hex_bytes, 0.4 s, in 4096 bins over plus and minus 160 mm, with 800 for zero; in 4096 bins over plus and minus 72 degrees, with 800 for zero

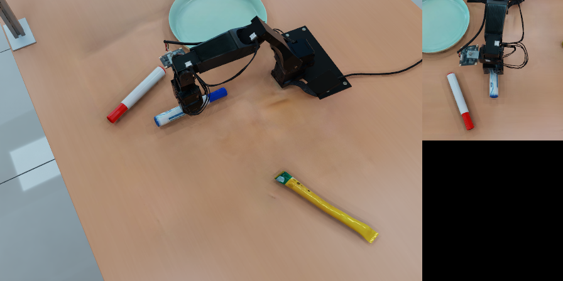R -31 513 321, 5 100 4, 48 1 -88, 16. Camera 539, 0 89 46, 100 0 0

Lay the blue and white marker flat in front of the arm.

7EE7FC85C8028007FB9E7
